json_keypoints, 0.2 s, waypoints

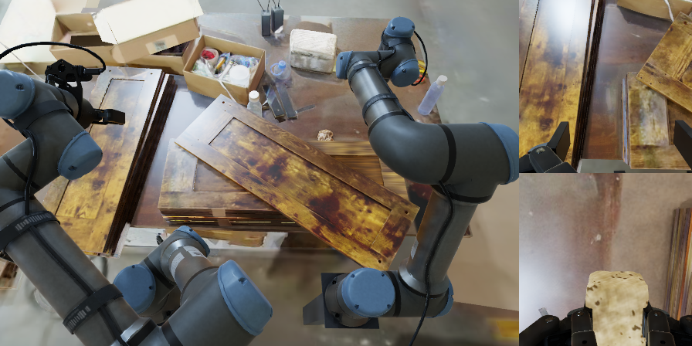R 680 -418 248, 0 0 -100, -100 0 0, 37. L 376 372 525, 48 1 -88, 1 -100 -1, 88. Camera -103 -38 1174, 46 2 -89, 1 -100 -2
{"right": {"points": [679.9, -418.7, 367.7, 708.2, -418.5, 247.6, 650.9, -418.5, 247.8]}, "left": {"points": [318.7, 370.7, 630.0, 376.8, 318.0, 524.5, 376.0, 425.5, 525.1]}}

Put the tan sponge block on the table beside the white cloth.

{"right": {"points": [682.7, -419.4, 353.5, 692.6, -419.2, 233.5, 672.2, -419.1, 233.5]}}
